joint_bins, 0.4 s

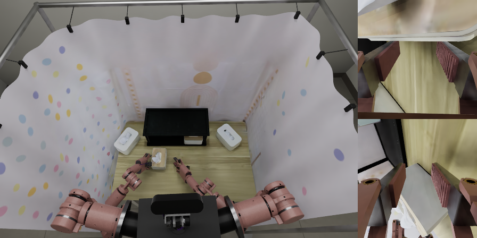R joints -103 112 59 -92 -39 30 133, 361 14 57, 74 42 -52, -59 4 -81, 33. L joints -75 -108 133 -116 29 74 54, 386 189 43, 52 -27 -81, -83 7 -55, 48. Camera -85 -11 1402, 50 -1 -86, -4 -100 -1

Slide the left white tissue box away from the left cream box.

127 131 128 131 124 126 130 99 129 123 132 134 138 123 123 151
